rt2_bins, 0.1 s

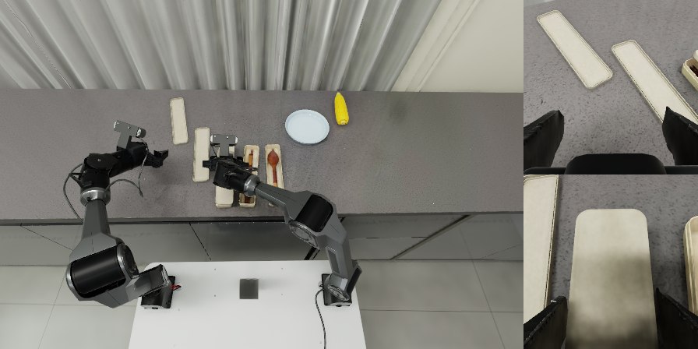R 377 77 47, 67 10 -73, 3 -99 -11, 56. L 361 286 137, 72 -31 -62, -40 -92 0, 72. Camera -134 -23 826, 51 -2 -86, -1 -100 2

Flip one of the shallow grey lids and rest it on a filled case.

0 128 128 126 128 128 128 138 128 128 128 128 128 128 66
